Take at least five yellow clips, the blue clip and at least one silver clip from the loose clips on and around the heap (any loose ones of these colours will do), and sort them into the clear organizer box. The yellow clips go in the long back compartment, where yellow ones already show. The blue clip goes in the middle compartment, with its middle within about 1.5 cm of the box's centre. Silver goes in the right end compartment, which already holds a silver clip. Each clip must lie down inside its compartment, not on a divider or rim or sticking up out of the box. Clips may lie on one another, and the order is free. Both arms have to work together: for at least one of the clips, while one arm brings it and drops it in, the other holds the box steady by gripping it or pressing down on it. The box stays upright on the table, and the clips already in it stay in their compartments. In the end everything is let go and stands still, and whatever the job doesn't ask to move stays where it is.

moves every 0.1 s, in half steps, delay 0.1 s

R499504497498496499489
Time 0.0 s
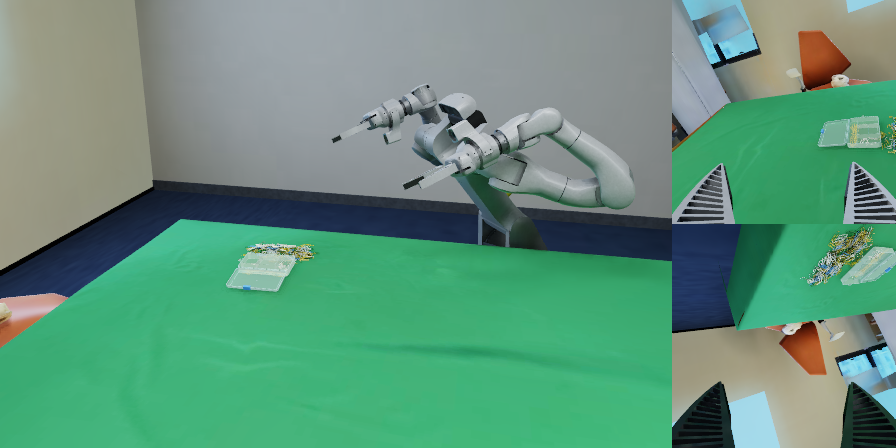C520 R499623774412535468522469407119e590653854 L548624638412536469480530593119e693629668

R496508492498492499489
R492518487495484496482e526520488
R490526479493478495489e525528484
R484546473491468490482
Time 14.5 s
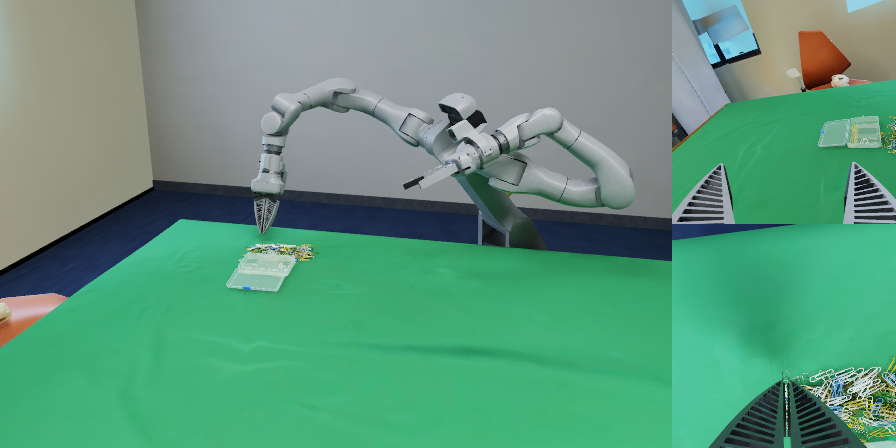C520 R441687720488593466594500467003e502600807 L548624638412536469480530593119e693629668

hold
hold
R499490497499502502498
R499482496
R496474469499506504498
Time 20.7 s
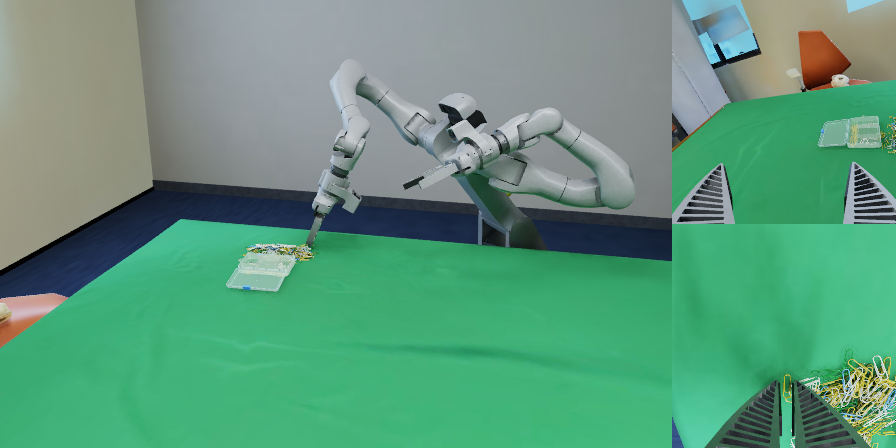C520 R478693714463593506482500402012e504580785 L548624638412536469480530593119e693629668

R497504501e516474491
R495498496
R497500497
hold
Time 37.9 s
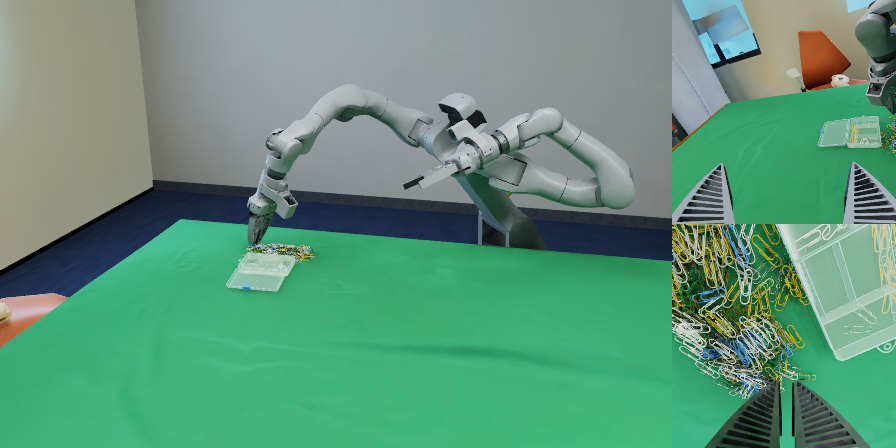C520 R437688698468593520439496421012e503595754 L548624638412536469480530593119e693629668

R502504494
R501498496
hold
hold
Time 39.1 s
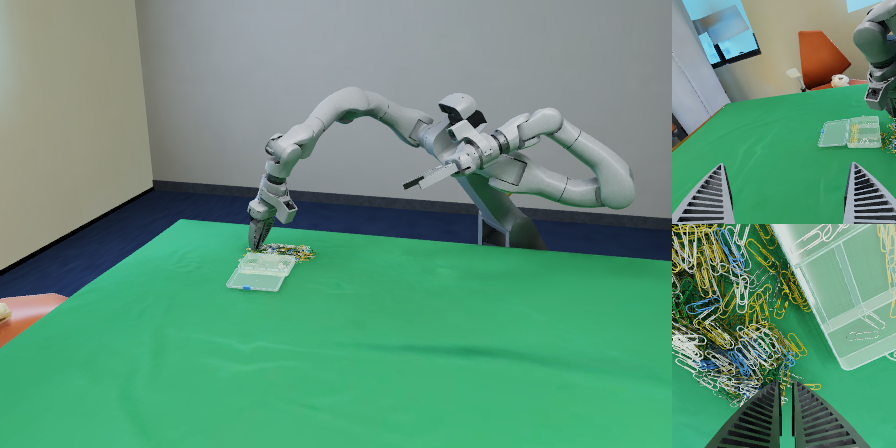C520 R437691698469593521437496423012e504596752 L548624638412536469480530593119e693629668

R502514501e508494490
R504514501e508492490
R500500494
hold
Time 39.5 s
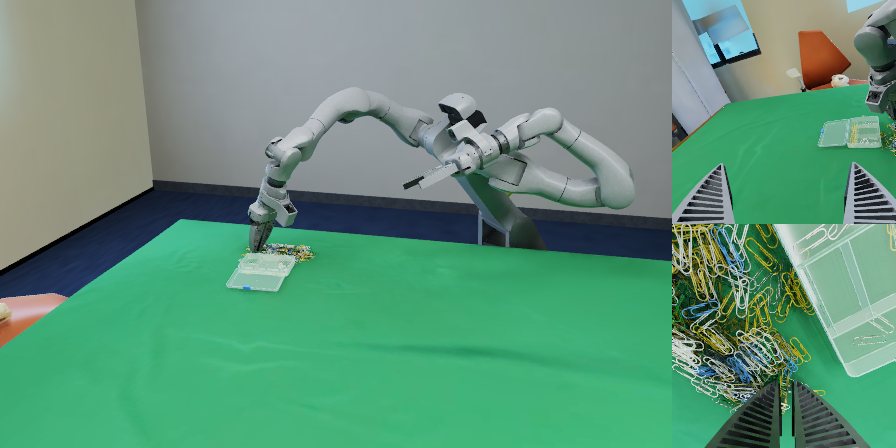C520 R437693698469593521436496423012e505595751 L548624638412536469480530593119e693629668

hold
R501502498
R501504498
Re507492492
R500504500e507492492
R500500500
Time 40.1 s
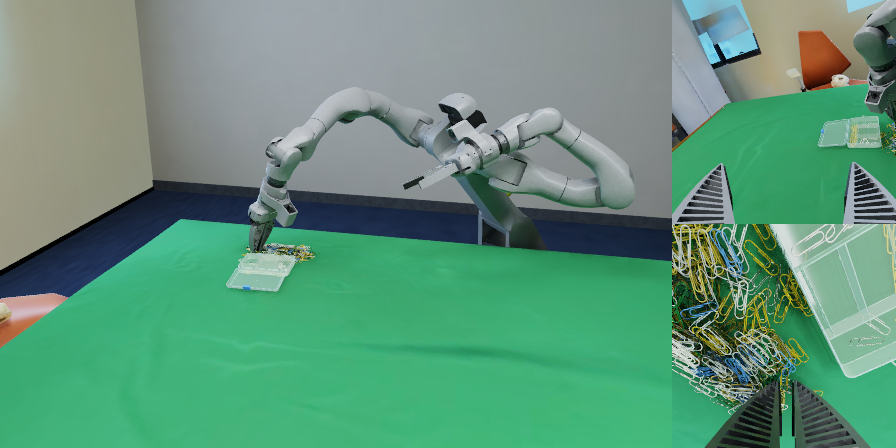C520 R437693698469593521436496423012e505595751 L548624638412536469480530593119e693629668

R500500500500500500500
R503492499
R500492500
R500496500
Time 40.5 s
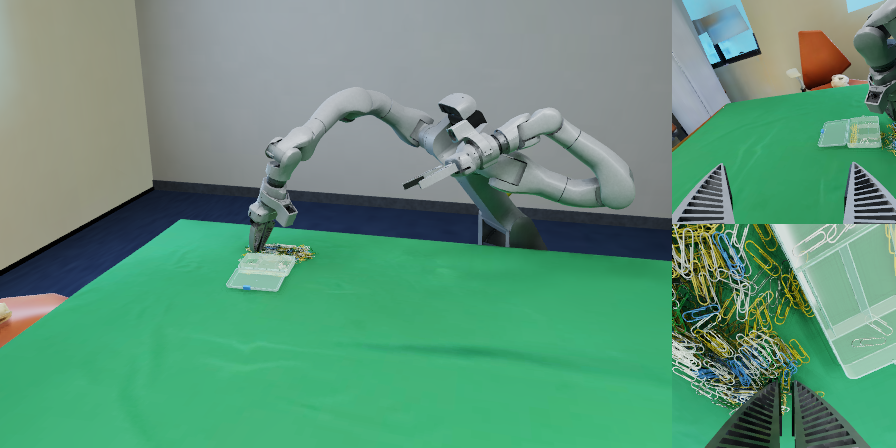C520 R437693698469593521436496423012e506594750 L548624638412536469480530593119e693629668

R500502500500498500500
hold
R500504500
hold
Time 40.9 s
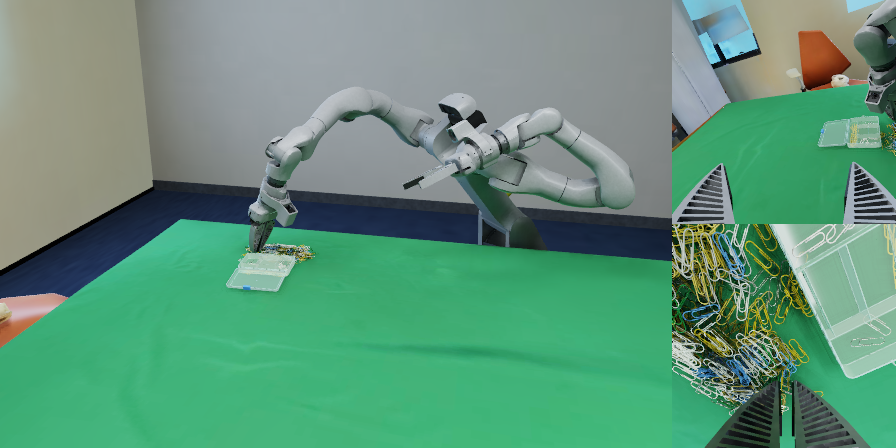C520 R437693698469593520437496423012e506594750 L548624638412536469480530593119e693629668

hold
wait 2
R499500502500500500488
R499500502500500500488
hold
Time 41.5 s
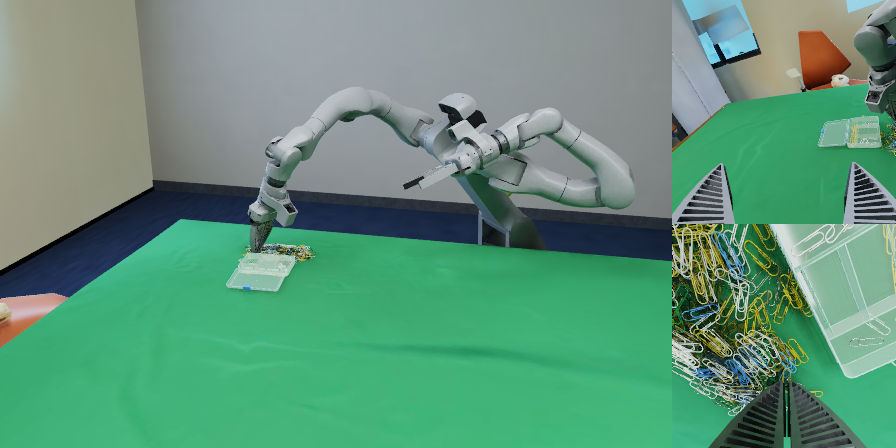C520 R437693698469593520437496423003e506593750 L548624638412536469480530593119e693629668

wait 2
R500498500
R500494500
R500486500
R500478500
R499468497
R499464497
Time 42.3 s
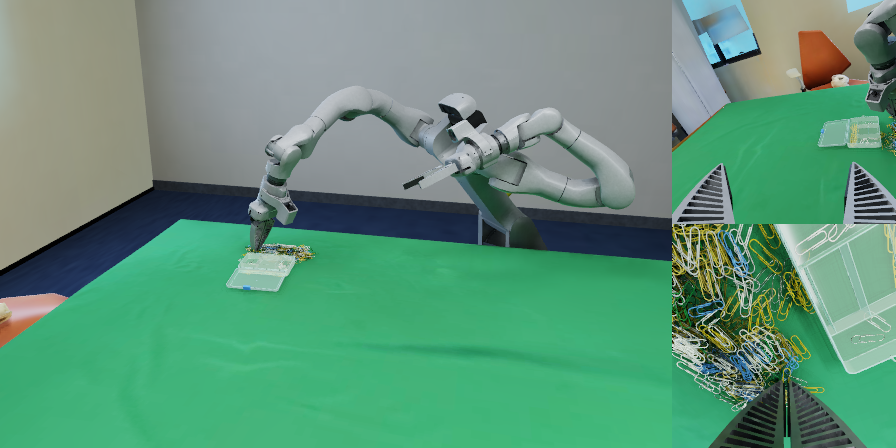C520 R437691699469593521437497423003e506593751 L548624638412536469480530593119e693629668

R499470496
R500476494
R501486492
R501490492
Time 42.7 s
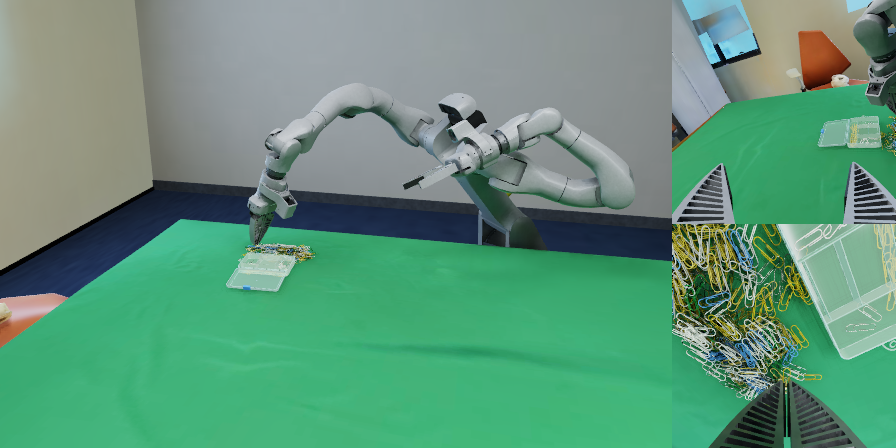C520 R437687699469593521437497423003e507591751 L548624638412536469480530593119e693629668

R501494492
R503494492
R502496494
R501498496
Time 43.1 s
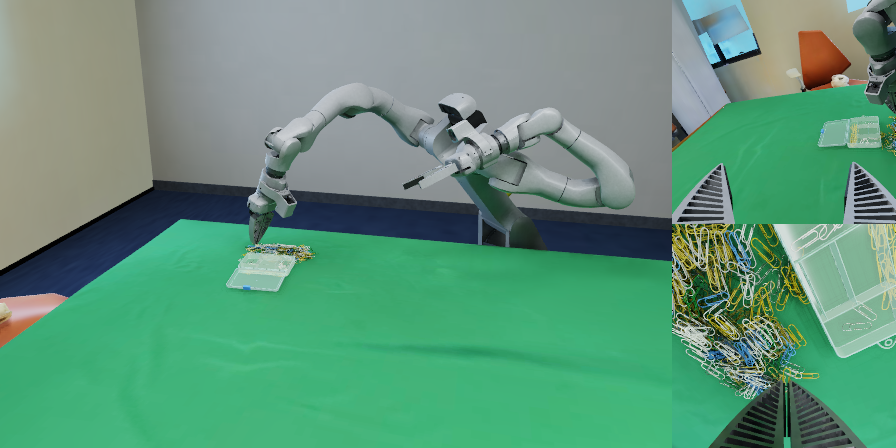C520 R437686698469593521437496423003e507591751 L548624638412536469480530593119e693629668

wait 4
R501488496500496500498
R500478494499490502498
R505474468497478503498
R510472442495470507498
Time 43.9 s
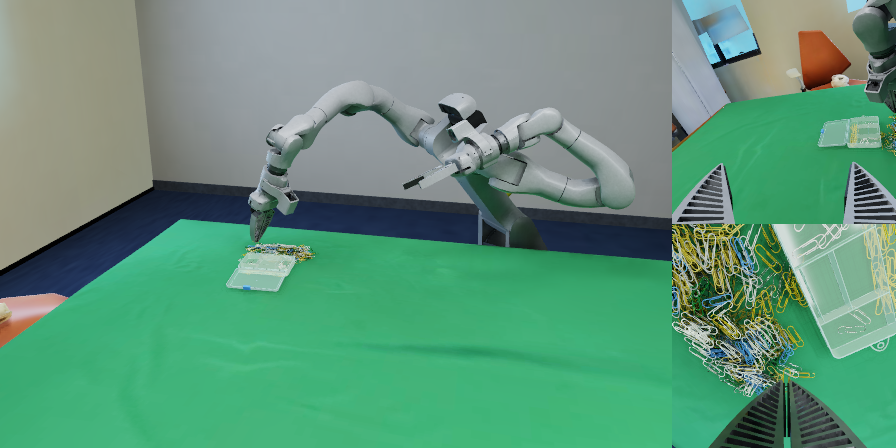C520 R438683696468593518441495420003e507588752 L548624638412536469480530593119e693629668

R519480413493460508498
R522490397492452510498
R527500391493450508498
R529506391493450508498
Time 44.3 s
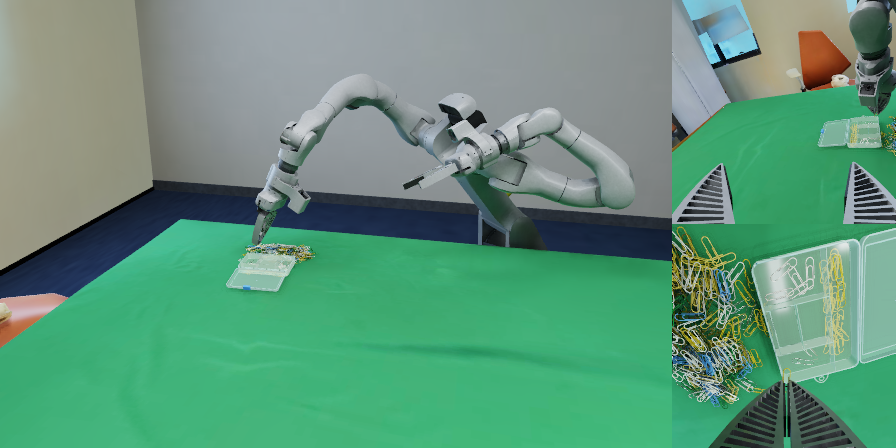C520 R441680678459591503466488407003e510584752 L548624638412536469480530593119e693629668

R525520407493456508498
R524530423494462506498e487524500
R515532459497474503498e482526508
R508540490498486499498
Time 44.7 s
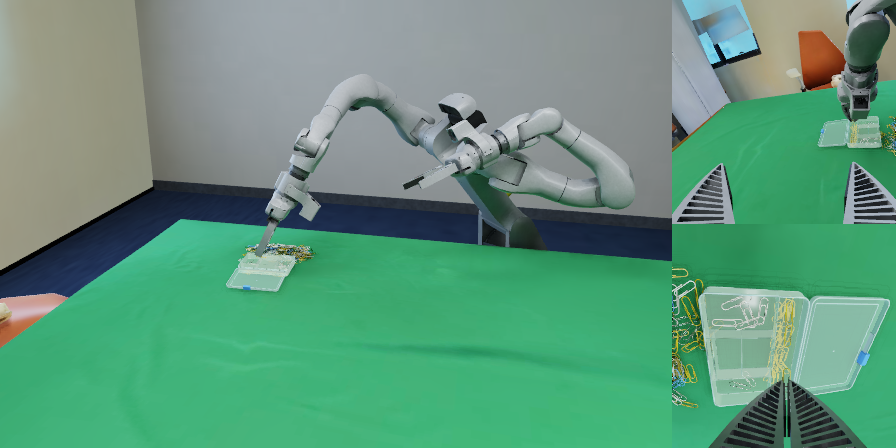C520 R445682660455588486496482402003e510585750 L548624638412536469480530593119e693629668

R502528501500494500498
R501516504
R497510508502500501514
R495508507500500500512
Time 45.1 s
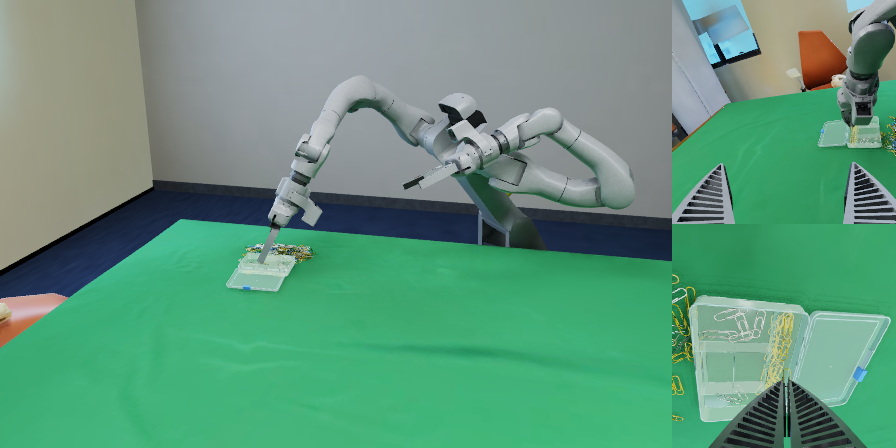C520 R446685659456588483500481402003e508587751 L548624638412536469480530593119e693629668

R494506506500500500510
R494506506
R497504503
R499504504
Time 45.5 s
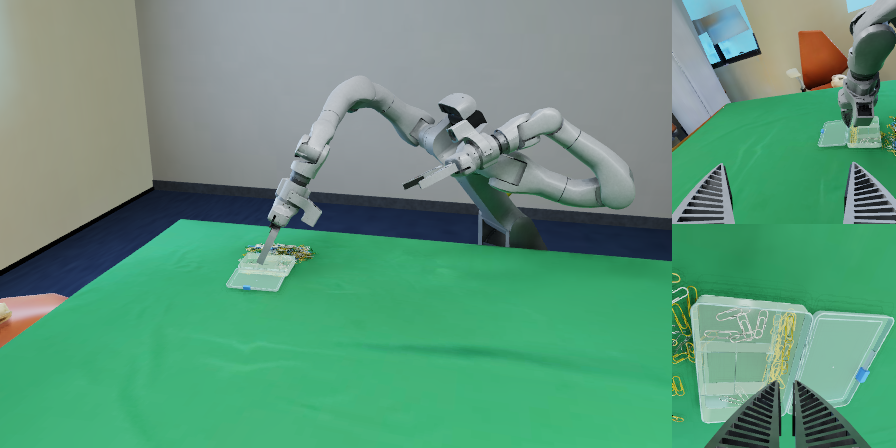C520 R446686659456588483500481402013e508587752 L548624638412536469480530593119e693629668

hold
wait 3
R499490502502494501500
R497478503504490501500
R483468530506474502500
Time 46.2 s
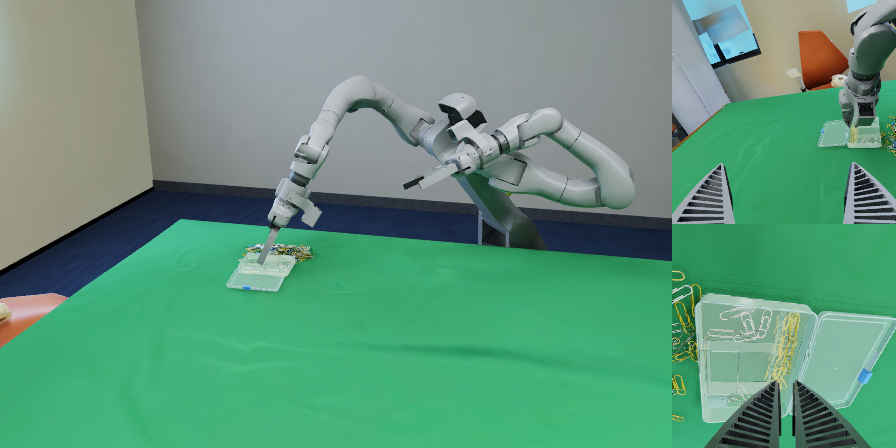C520 R446686660457588483503482402013e508586753 L548624638412536469480530593119e693629668

R467462556508462503500
R456472586510452502500
R449482599510444502500e473500597
R448498607512442502500e470520593
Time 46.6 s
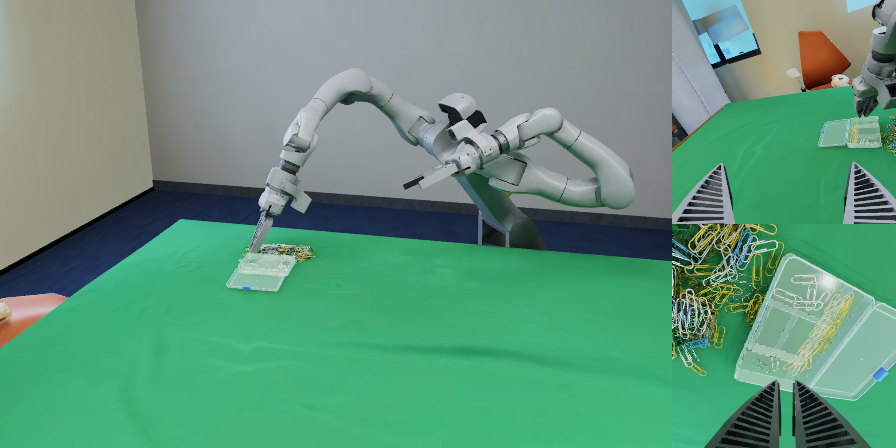C520 R438681672460589477532490406013e505583765 L548624638412536469480530593119e693629668

R451510606511444500500
R469534580509450499500
R477552562509458499500
R493552531507472498500
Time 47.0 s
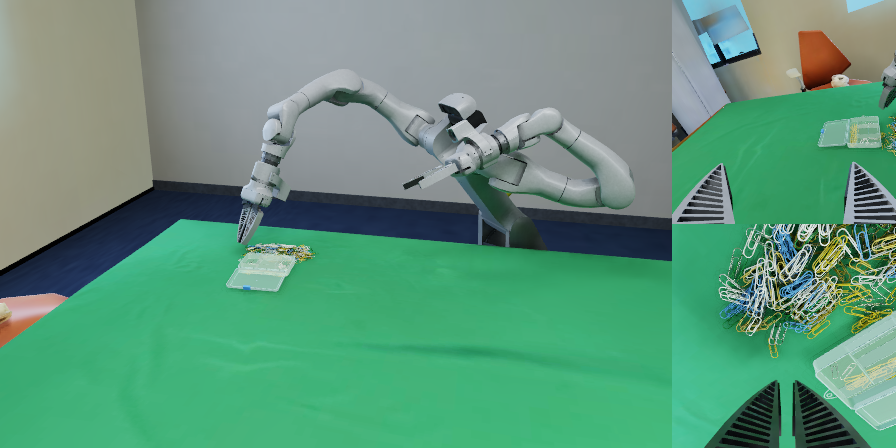C520 R428684690468590470566499425013e501587778 L548624638412536469480530593119e693629668

R500540511503484497500e487534506
R503520499501492498500e490524503
R505506498
R503498497
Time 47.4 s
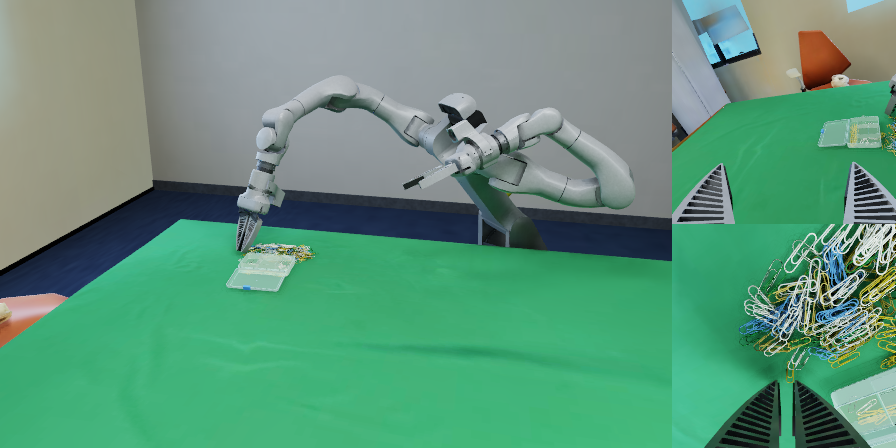C520 R427691693472591469574500433013e499592780 L548624638412536469480530593119e693629668

R502496494
R502496494
R502496494
R501498496
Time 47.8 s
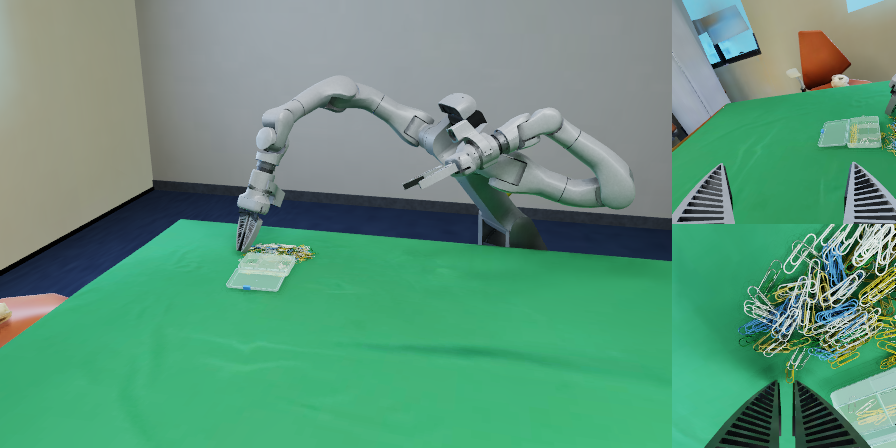C520 R427691693472591469574500433013e499592780 L548624638412536469480530593119e693629668

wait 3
R501502498500498500500
R501506496500494500500
R502508494
R502510494
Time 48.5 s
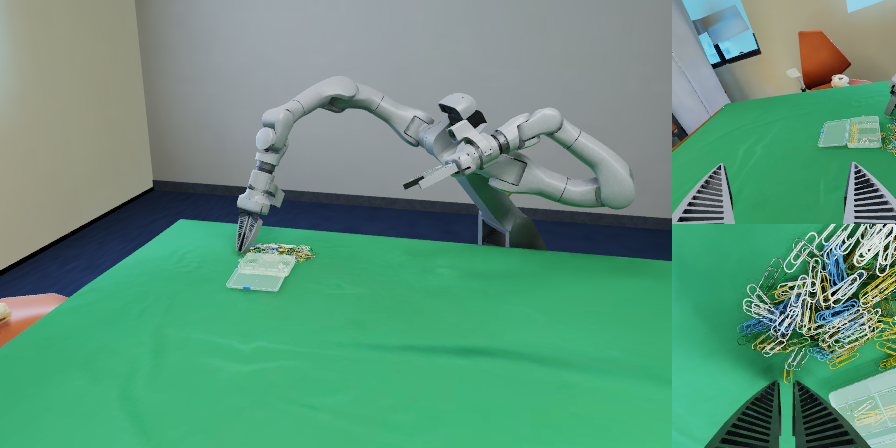C520 R428692693473591468576500435013e499593780 L548624638412536469480530593119e693629668

R501508496
R499506496
R499504497
R499504497
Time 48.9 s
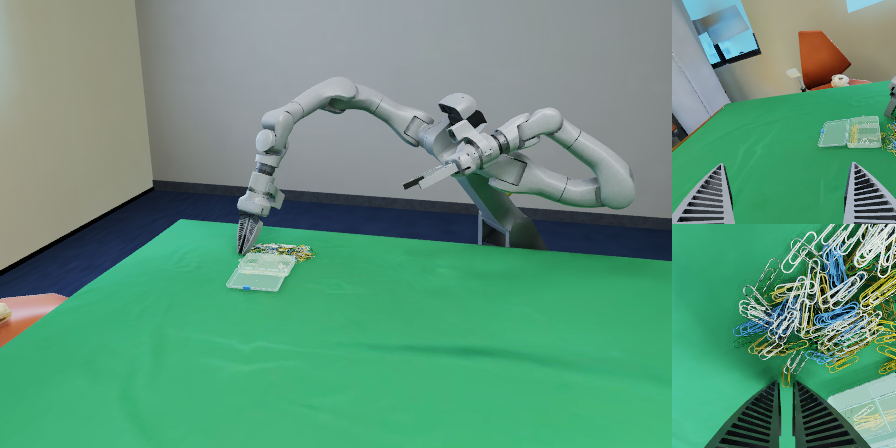C520 R428693692473591468576499435013e498594779 L548624638412536469480530593119e693629668

hold
R499502497
R498502499
hold
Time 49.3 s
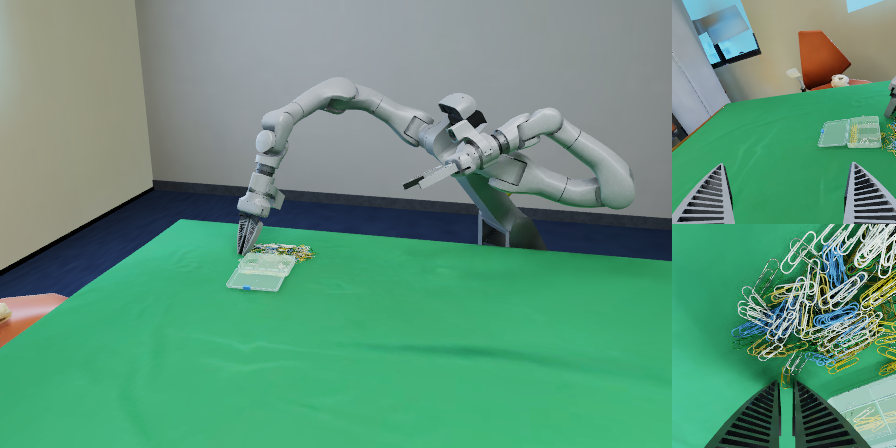C520 R428693692473591468576499435013e498594779 L548624638412536469480530593119e693629668

R500504500
R500506500
R500504500
R499504502
R499504502
R500504500
R500504500
R499504502
R499504502
R500504500
R500504500
R499504502
R499504502
R500504500
R500504500
R499504502500500500487
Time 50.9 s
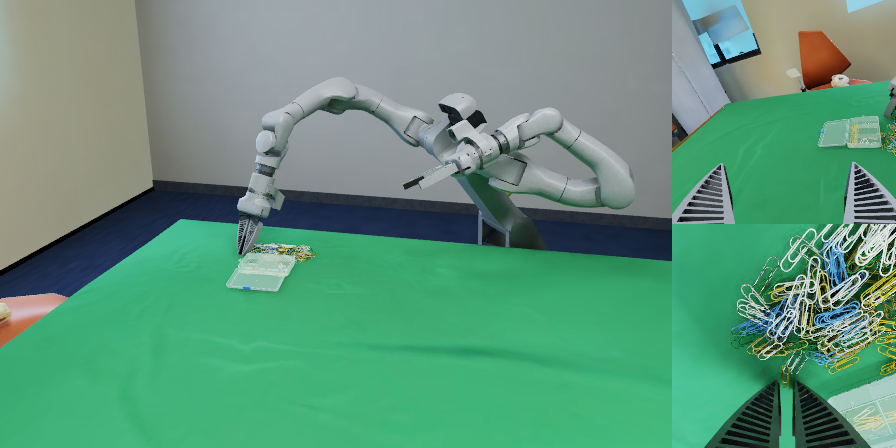C520 R428694692473591468576499435013e498594779 L548624638412536469480530593119e693629668

R499504502500500500487
R502504501
R502504501
R502504501
R500502500
R497500497
R495500492
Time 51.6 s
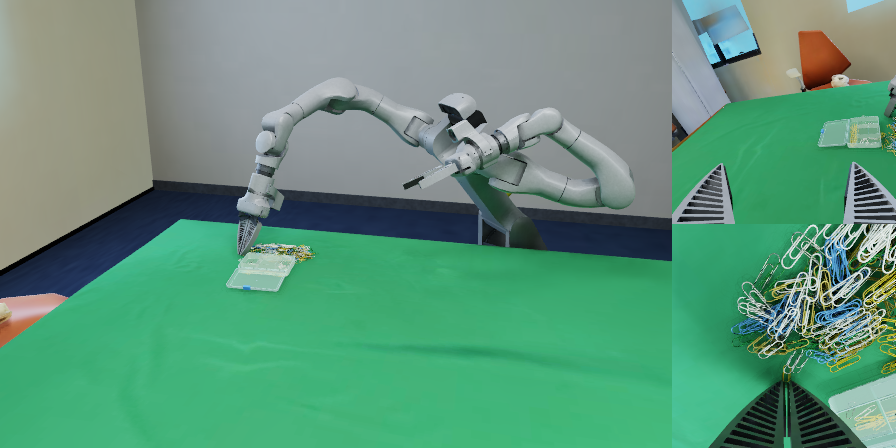C520 R427694691473591468576500435003e498594779 L548624638412536469480530593119e693629668

R493500489
R493498489
R493496491
R496486494
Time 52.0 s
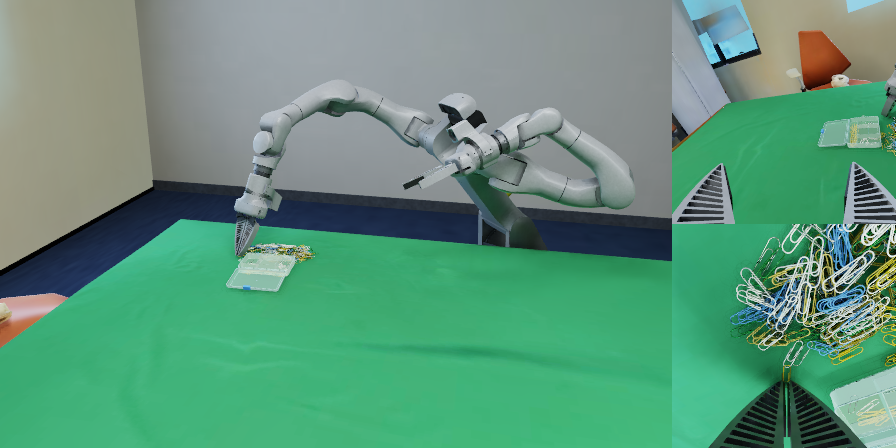C520 R426693690473591468576500435003e498595776 L548624638412536469480530593119e693629668

R499478496
R499470497
R499462497
R499466497
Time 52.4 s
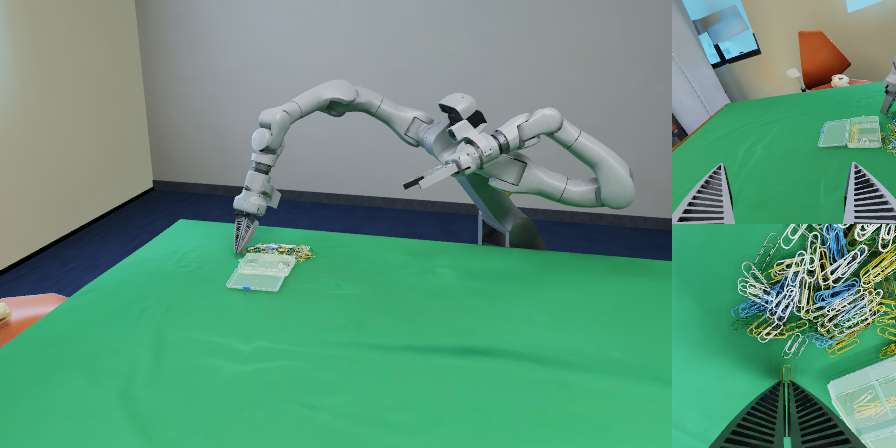C520 R425691689474591468576499435003e498595774 L548624638412536469480530593119e693629668

R499472497
R499482497
R499488497
R499492497
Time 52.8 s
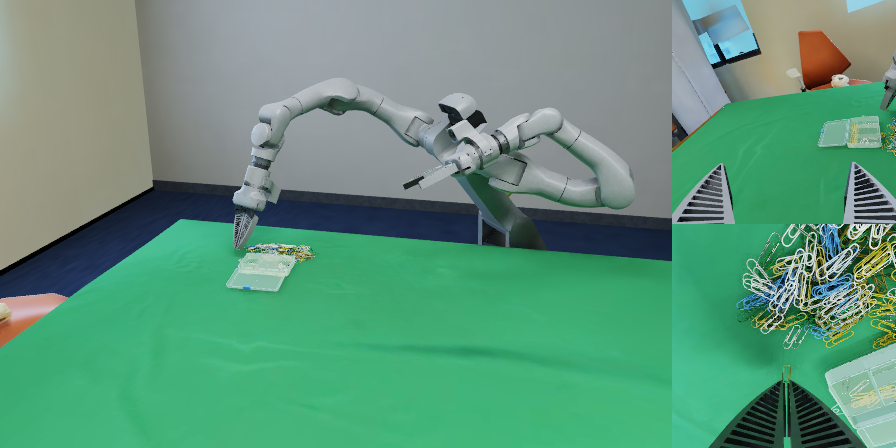C520 R425687689473591468576499435003e499594774 L548624638412536469480530593119e693629668

R500492500
R500492500
R500494500
hold
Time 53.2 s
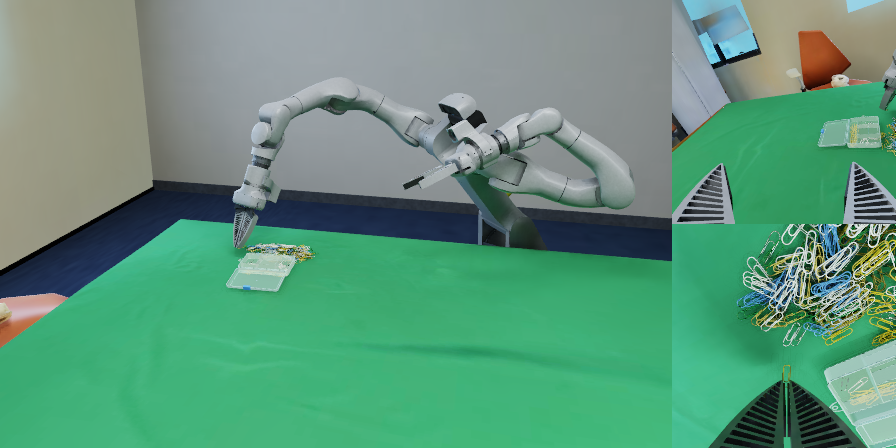C520 R425687689473591468576499435003e499593774 L548624638412536469480530593119e693629668

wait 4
R501492498500506500498
R501482498498512499498
R504472476494526498498
R509468458492538497498
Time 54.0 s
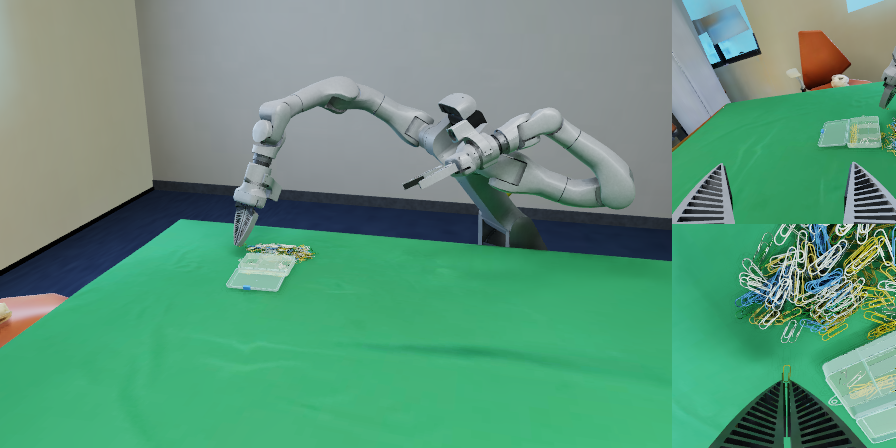C520 R426684688472591469571498430003e499592773 L548624638412536469480530593119e693629668

R513476435490550498498
R514486420487558500498
R521500414488562498498e502524448
R523508413489562496498e503540433
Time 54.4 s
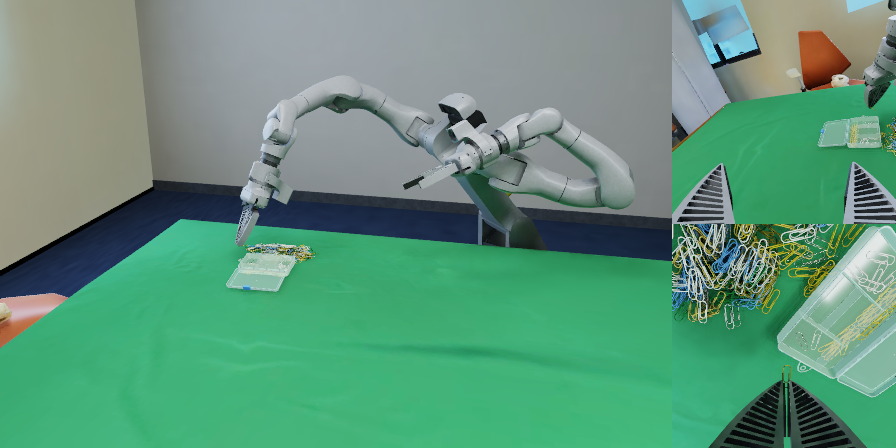C520 R428679675463589473541490409003e501592767 L548624638412536469480530593119e693629668

R524538434491554495498
R519548447493546495498
R515542471495532496498
R509536488497522497498
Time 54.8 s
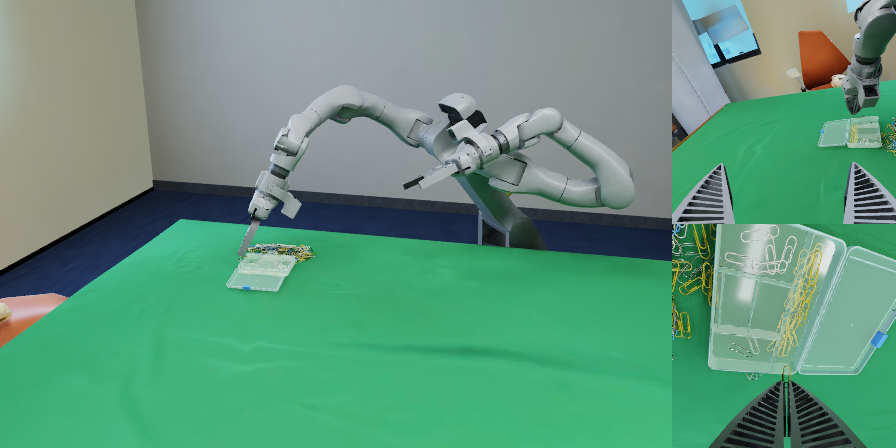C520 R432683662457588482507483402003e502598756 L548624638412536469480530593119e693629668

R504524499499510497498
R506514500
R504508501500502500514
R504508501500502500512
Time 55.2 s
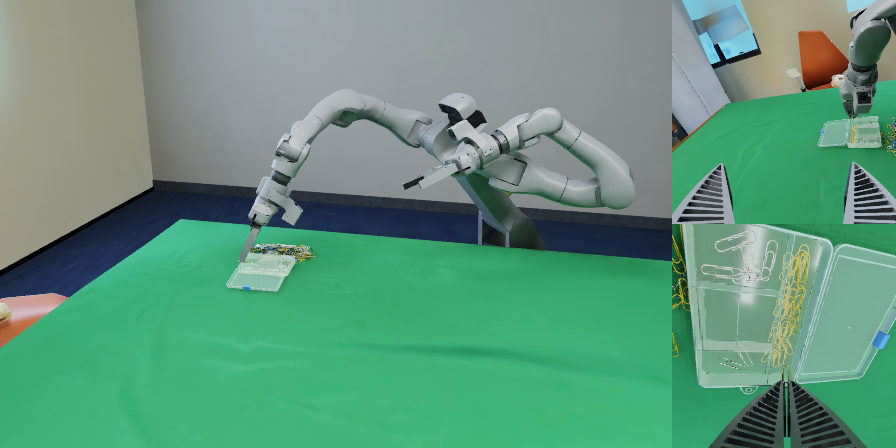C520 R432686662456588483501482402003e502600753 L548624638412536469480530593119e693629668

R504506501501502498510
R501504503
R502504501
R504506501
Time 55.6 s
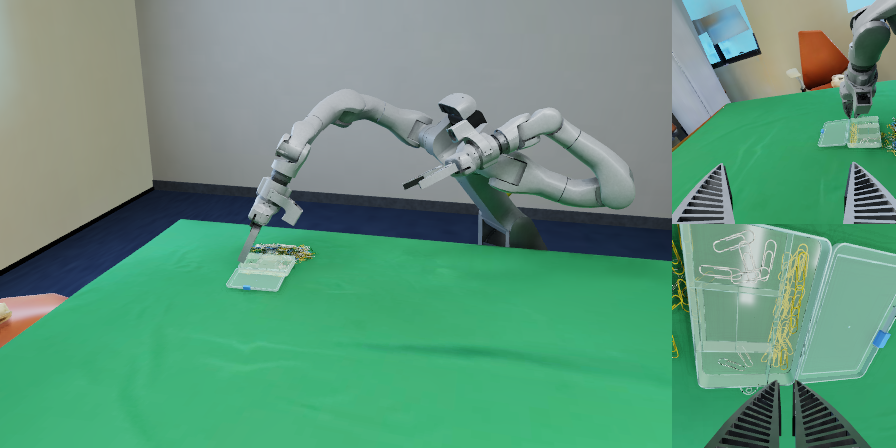C520 R432686662456588484500482402013e502600753 L548624638412536469480530593119e693629668

R504504501
hold
hold
hold
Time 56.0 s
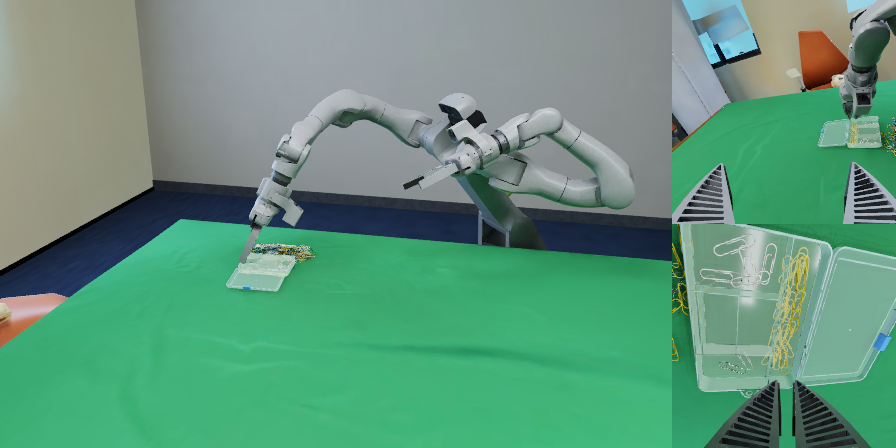C520 R433686662456588484500482402013e502600754 L548624638412536469480530593119e693629668

hold
R500494500499492502500
R500488500499486502500
R498472512502472505500
R498464523504458506500
R504466542505444508500
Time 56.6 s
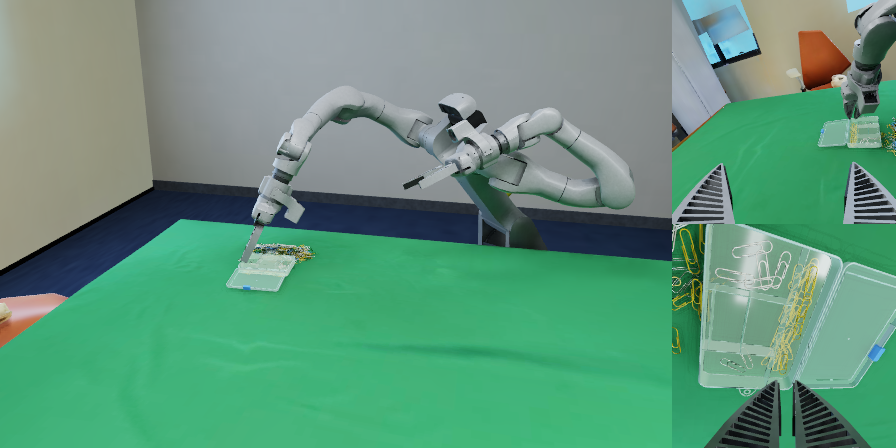C520 R434684662458588478515483403013e501597758 L548624638412536469480530593119e693629668

R509474558505436508500
R516482567506434506523e488486598
R517488570506434506523e487506589
R520500567505434504513
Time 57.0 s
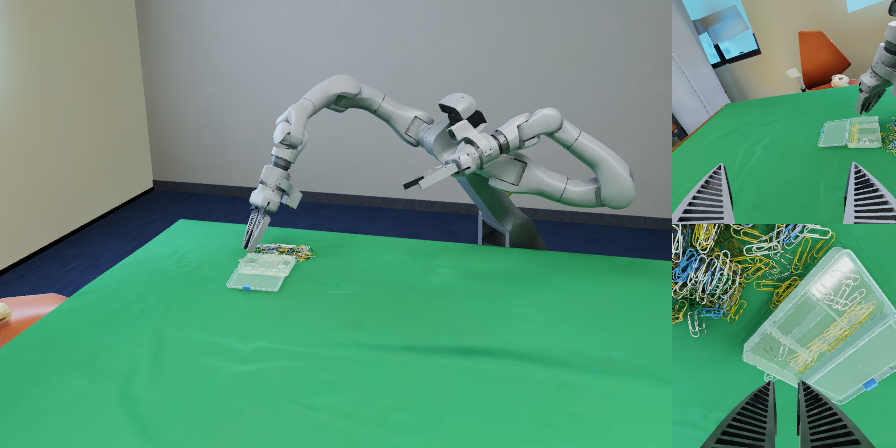C520 R436680672465587464557490419028e500592774 L548624638412536469480530593119e693629668

R524512568507434505500
R525520560507434505500
R523526549505438504500e493534549
R516520531502462501500e493530531
